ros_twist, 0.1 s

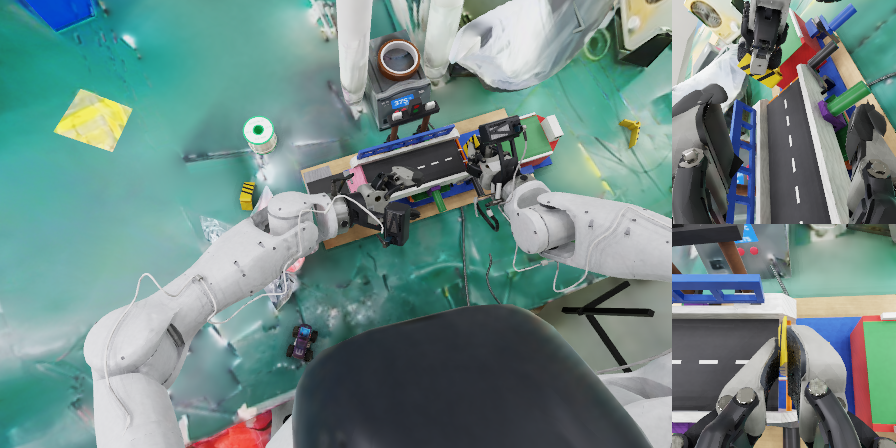R 477 -335 149, 85 12 -51, 8 -99 -10, 4. L 398 -183 194, 5 -97 -22, -71 12 -70, 70. Camera 193 25 1044, 21 -5 -98, -25 -97 0

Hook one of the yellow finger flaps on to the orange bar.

right_twist: {linear: {x: -0.002, y: 0.003, z: -0.001}, angular: {x: 0.00, y: 0.00, z: 0.00}}
right_gripper: {position: 0.000}
left_twist: {linear: {x: 0.000, y: 0.000, z: 0.000}, angular: {x: 0.00, y: 0.00, z: 0.00}}
left_gripper: {position: 0.070}
